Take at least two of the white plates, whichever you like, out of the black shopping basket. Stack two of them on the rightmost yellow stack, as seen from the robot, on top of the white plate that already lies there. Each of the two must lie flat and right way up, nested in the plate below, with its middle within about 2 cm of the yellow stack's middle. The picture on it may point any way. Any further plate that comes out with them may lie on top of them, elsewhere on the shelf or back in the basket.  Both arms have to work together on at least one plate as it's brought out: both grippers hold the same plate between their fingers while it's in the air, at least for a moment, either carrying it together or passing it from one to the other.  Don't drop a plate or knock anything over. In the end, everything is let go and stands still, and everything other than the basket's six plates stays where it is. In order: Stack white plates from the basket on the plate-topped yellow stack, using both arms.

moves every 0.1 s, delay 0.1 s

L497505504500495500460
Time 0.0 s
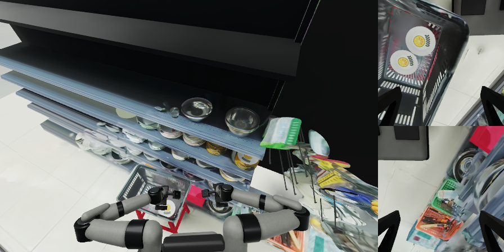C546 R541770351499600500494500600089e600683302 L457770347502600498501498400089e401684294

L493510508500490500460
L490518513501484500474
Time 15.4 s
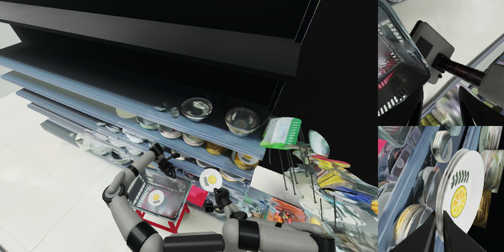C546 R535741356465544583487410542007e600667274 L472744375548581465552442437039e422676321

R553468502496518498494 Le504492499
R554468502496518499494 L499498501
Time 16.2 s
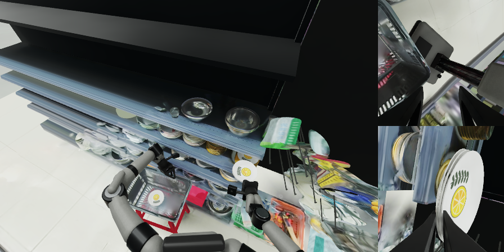C546 R574722357507557582507418556007e590664239 L472743374548580464552441438039e422674320

R516491501499505499494
R506495501 Le503495500
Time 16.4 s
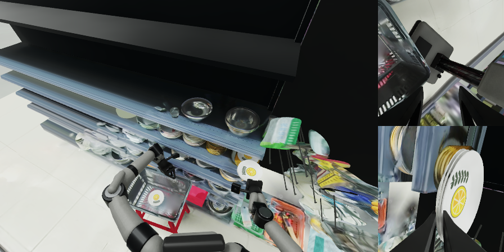C546 R579720358512558581509418557007e590665238 L472743374548580464551441438039e423674320

R503500499 Le503495499
R502499500
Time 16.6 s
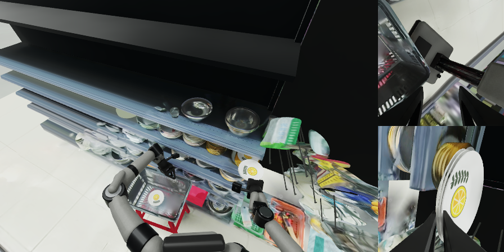C546 R579719358512558581510418557007e590665237 L472744374548580464551441438039e423673320

R502499500
R502499500
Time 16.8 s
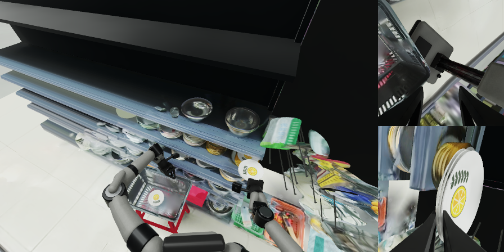C546 R579719358512558581510418557007e590665237 L472744374548580464551441438039e423673320

R502499500
R502499500
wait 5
R503501511500500501494
R505502521500500502494
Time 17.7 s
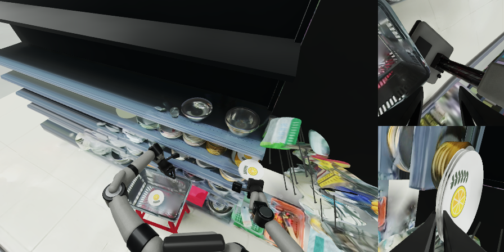C546 R580719358513558580511419557007e590664238 L472743374548580464551441438039e423673320

R507502535500499503494
R505505542499498504494
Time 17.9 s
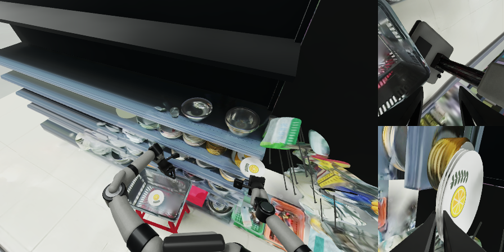C546 R582719363513558580513419557007e592663244 L472743374548580464551441438039e423673320

R505505545500498504494
R501507543500498505494
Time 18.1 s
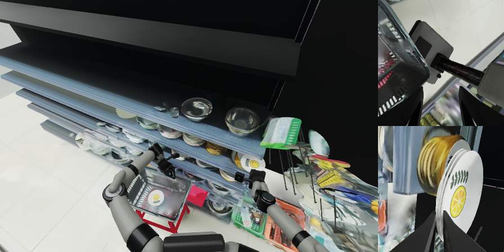C546 R585719372512559580516420557007e595660254 L472743374548580464551441438039e423673320

R499509534499498504494
R500509526
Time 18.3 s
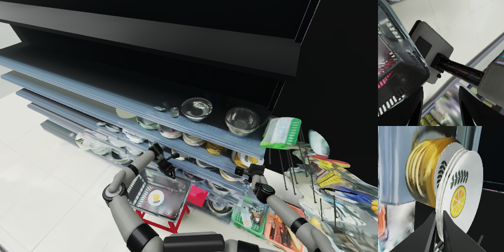C546 R586721380510560579518420558007e597659262 L472743374548580464551441438039e423673320

R498512520
R501511519
